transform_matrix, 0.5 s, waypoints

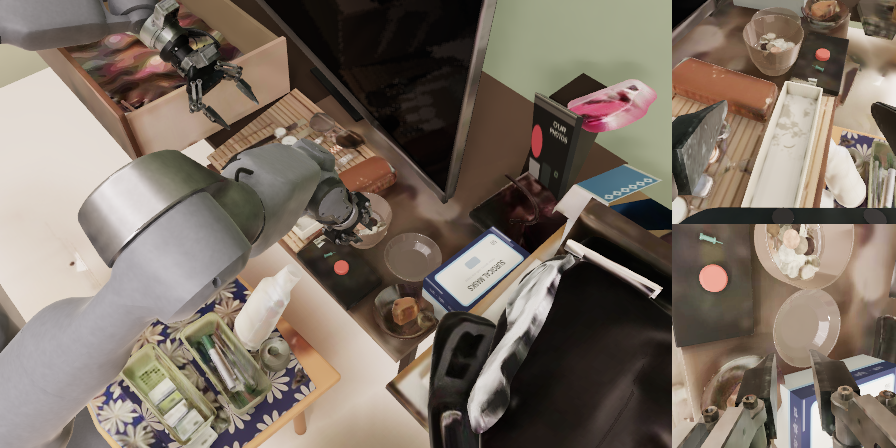R 606 -168 179, 47 2 -88, 88 3 47, 24. L 608 183 227, 19 -84 -51, -98 -22 0, 88. Camera 142 -593 1037, 41 44 -80, 73 -68 0
right matrix: -0.031 0.884 0.466 0.606 1.000 0.027 0.015 -0.168 0.001 0.466 -0.885 0.179; gripper: 0.024
left matrix: 0.114 -0.976 0.186 0.608 -0.492 -0.218 -0.843 0.183 0.863 0.004 -0.505 0.227; gripper: 0.088

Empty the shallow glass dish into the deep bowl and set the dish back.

done
